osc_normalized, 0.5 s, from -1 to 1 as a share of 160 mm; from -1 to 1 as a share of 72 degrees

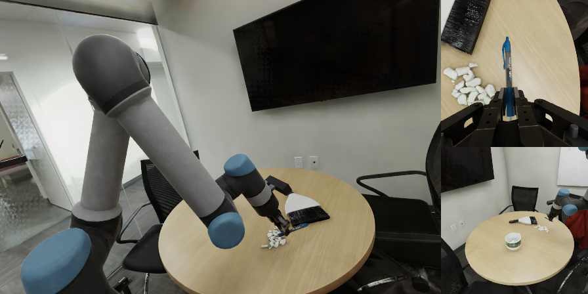R 464 -289 92, 31 -22 -92, -58 -81 -1, 10. Camera -92 -518 559, 79 56 -25, 52 -83 -23

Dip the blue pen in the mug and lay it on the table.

[0.254, 0.680, 0.482, 0.222, 0.261, -0.028, 1.00]
